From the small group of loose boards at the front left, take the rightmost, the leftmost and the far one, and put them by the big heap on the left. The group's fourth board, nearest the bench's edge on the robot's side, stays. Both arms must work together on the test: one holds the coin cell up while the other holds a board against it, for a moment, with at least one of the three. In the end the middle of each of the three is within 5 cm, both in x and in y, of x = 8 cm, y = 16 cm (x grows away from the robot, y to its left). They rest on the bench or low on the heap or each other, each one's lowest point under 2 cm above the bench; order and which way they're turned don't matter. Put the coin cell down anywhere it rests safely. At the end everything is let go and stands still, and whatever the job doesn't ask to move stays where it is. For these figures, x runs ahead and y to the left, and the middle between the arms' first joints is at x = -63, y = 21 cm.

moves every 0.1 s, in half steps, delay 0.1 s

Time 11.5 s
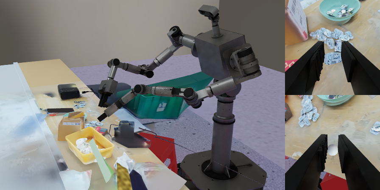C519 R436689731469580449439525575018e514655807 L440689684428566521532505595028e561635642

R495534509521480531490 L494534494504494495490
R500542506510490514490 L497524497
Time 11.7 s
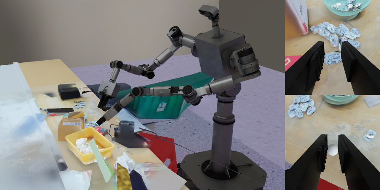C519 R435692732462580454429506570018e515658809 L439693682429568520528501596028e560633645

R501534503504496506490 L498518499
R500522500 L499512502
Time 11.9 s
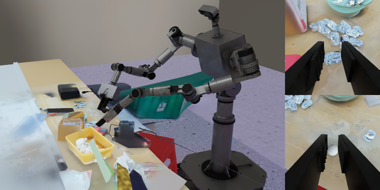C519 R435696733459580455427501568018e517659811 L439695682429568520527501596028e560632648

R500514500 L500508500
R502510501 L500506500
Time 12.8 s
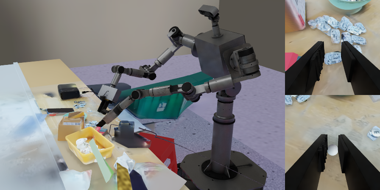C519 R435699733459579455427501568022e518660811 L438697682429568520527501596032e560631650

R500486500 L504482499
R500472500 L507462498
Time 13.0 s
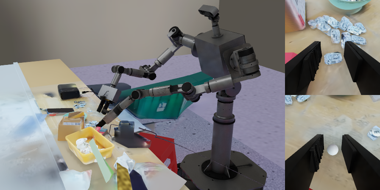C519 R435699733459580455427501568031e518660811 L439697682430568520527500596038e560632649

R507456486497502501500 L515436493
R512440470494504504500 L523412489501498498500
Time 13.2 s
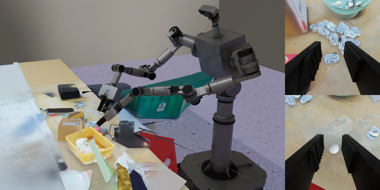C519 R436696733459580456427501568031e517659810 L440691682430568520527500596038e560633643

R525448441487506506500 L539400480
R536464415482510509500 L550392471499496497500
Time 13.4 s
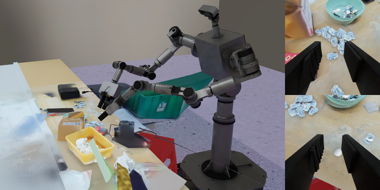C519 R437689729457578454429502570031e518659808 L444681681430569519527500596038e560635636

R543480407482512509500e553518446 L568404462498494493500
R546488404482510509500e560516443 L575414454500494494500
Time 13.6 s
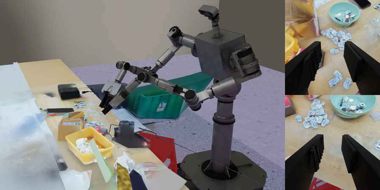C519 R441685719452573451432504573031e522661803 L450670677432571517525500597038e561635629

R549492401482510509500 L585426451500494494500
R549494403482512509500 L590438442499492491500
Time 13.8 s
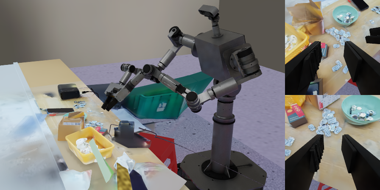C519 R445684708447567448435507576031e529662797 L459661672433573515522500598038e562635623

R549492401480512508500 L594452435499492491500
R547492402480510508500 L597464434499492491500
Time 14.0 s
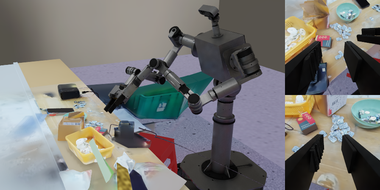C519 R450683698442561446439510579031e535663792 L469655665436576513519500598038e563636617

R544504411485510507500 L598476430499492491500
R540512421487508508500 L596482430498492493500
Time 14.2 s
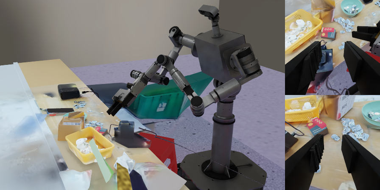C519 R455683688437555445442514580031e540662787 L480652658438578510516500599038e566637611

R528522448490504505500 L583490438498494493500
R516534472496502501500 L569494448499496496500
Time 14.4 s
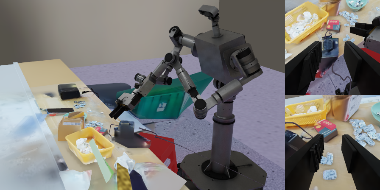C519 R459685680434551444444517581031e544662783 L491650650440580508513500599038e569639606

R506530487e490500503 L549496464499496496500
R503524497e484502509 L531498477
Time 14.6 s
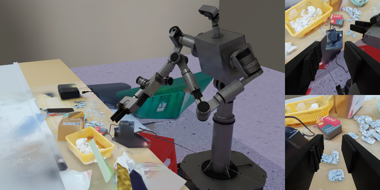C519 R460688678434550444444518581031e545662782 L498650645442581507511500599038e572640603

R500514500 L520498486
R500510500 L513498492
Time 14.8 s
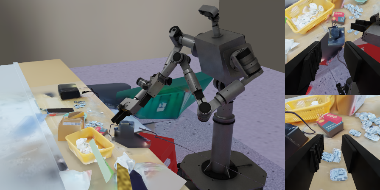C519 R460690677434550444444518581031e543662783 L500649643442582506511500599038e573640601

R500508500 L508500494e501508509
R500504500 L506500496501498498500e500508511
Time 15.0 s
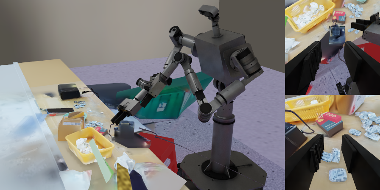C519 R460691677434550444445518581031e543662783 L502649642443582506511500599038e573640601

hold
hold
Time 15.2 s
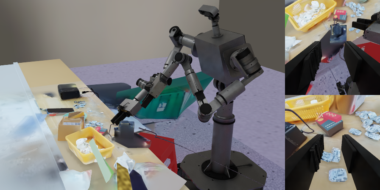C519 R460691677434550444445518581031e543662783 L502649641443582506510500600038e573641602

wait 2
R497512501
R497524503
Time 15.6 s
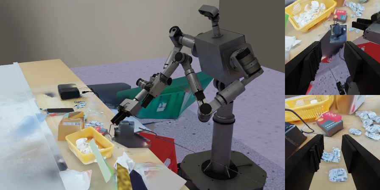C519 R460692677434550444444518581031e543662783 L502649641443582506510500600038e573641602

R497524503
R497518501
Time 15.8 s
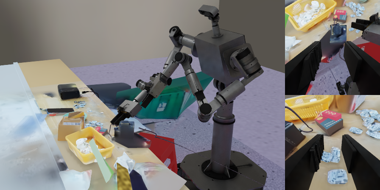C519 R460693677434549444444518581031e543662783 L502649641443582506510500600038e573641602

R499514502
R499510502
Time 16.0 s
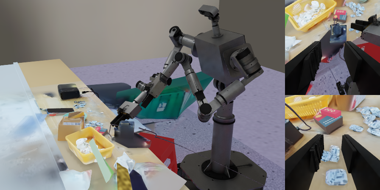C519 R459695677434549444444518581031e543662783 L502649641443582506510500600038e573641602

R499506502
R500504500
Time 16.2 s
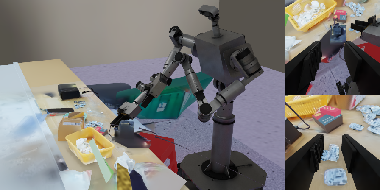C519 R459696677434549444444518581031e543662784 L502649641443582506510500600038e573641602

hold
Re490500505
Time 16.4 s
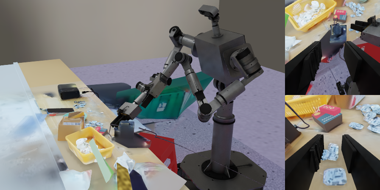C519 R459697678434550444444518581031e543662784 L502649641443582506510500600038e573641602

Re490500505
hold
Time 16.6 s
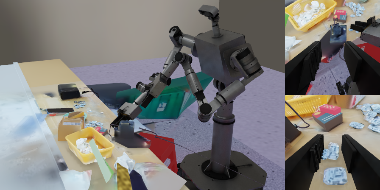C519 R459697678434549444444518581031e542662784 L502649641443582506510500600038e573641602

hold
hold
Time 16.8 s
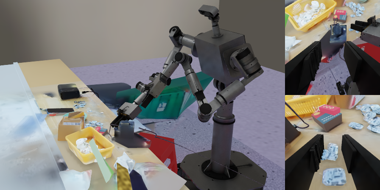C519 R459697678434549444444518581031e542662784 L502649641443582506510500600038e573641602

hold
R500500500500502500479
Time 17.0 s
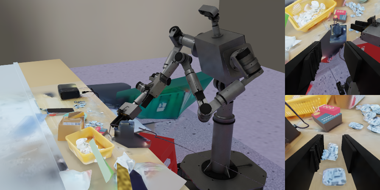C519 R459697678434549444444518581031e542662784 L502649641443582506510500600038e573641602

R500500500500502500479
R500500500500500500493
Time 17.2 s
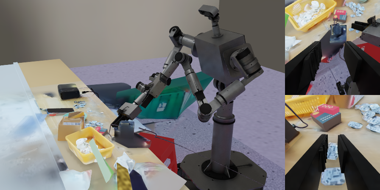C519 R459697678433549444445518582017e542662784 L502649641443582506510500600038e573641602

R500500500500500500494
R500500500500500500494
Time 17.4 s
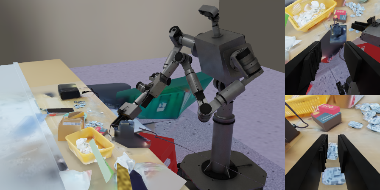C519 R459697678433550444445518582017e542662784 L502649641443582506510500600038e573641602

R498484499
R496466501
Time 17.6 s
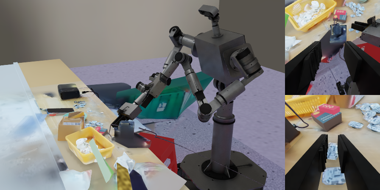C519 R459697678434550444445518582017e542662784 L502649641443582506510500600038e573641602

R465460503506482508490
R433460504512464515490
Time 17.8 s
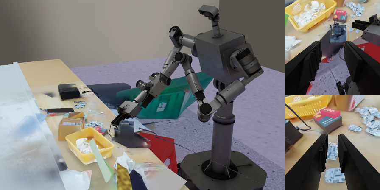C519 R459693677435550442442516580016e539662785 L502649641443582506510500600038e573641602

R416484509512462513490
R409504511514462513504
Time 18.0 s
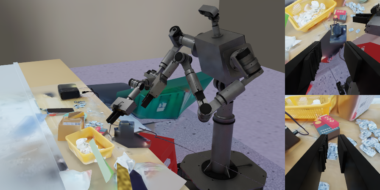C519 R451690678442549435430509571016e530660789 L502649641443582506510500600038e573641602

R440516509509476510500
R467532510505492504490
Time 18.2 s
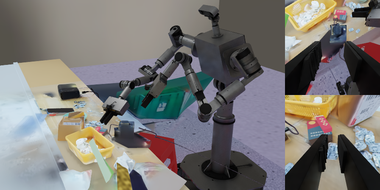C519 R442691679448550431421502561016e522656791 L502649641443582506510500600038e573641602

R491526501
R500520500499500497504
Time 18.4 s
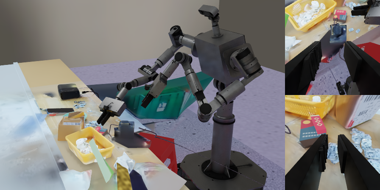C519 R440693679449550430419499558016e521655790 L502649641443582506510500600038e573641602

R500512500
R500508500500500500490
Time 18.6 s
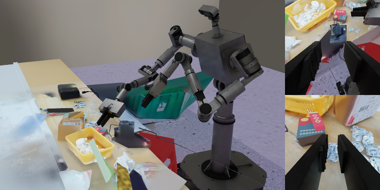C519 R440695679449550430419500559016e521655790 L502649641443582506510500600038e573641602

R500504500
R500500500500500500504
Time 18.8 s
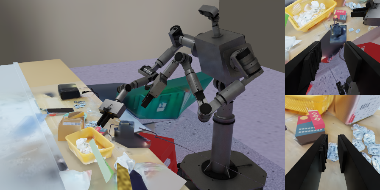C519 R440696679449550430419500559016e521655789 L502649641443582506510500600038e573641602

hold
R500500500500500500490
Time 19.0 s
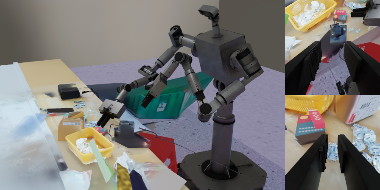C519 R440696679450550430419500558016e521655789 L502649641443582506510500600038e573641602

R500500500500500500527
R500498500500500500528
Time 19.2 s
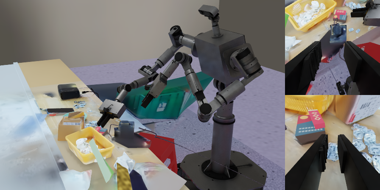C519 R440696679450550430419500558025e521655789 L502649641443582506510500600038e573641602

R500484500500500500510
R500468500
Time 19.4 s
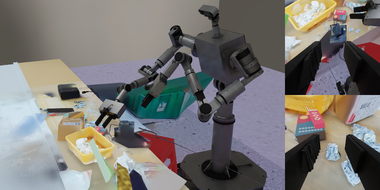C519 R440696679450550430419500558043e521655789 L502649641443582506510500600038e573641602

R526456492500516500500
R551448488500530500500e578520457
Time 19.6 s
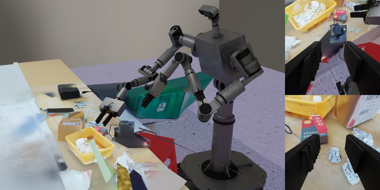C519 R441691679448550431421500561043e523655788 L502649641443582506510500600038e573641602

R579460479499540502500e615514430
R598480473498550499500
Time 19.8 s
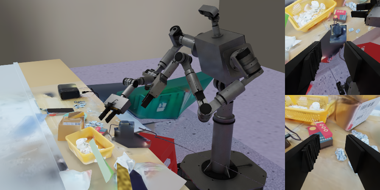C519 R446686677439550439429500571043e532657783 L502649641443582506510500600038e573641602

R588496471500540500500
R568504475499530502500
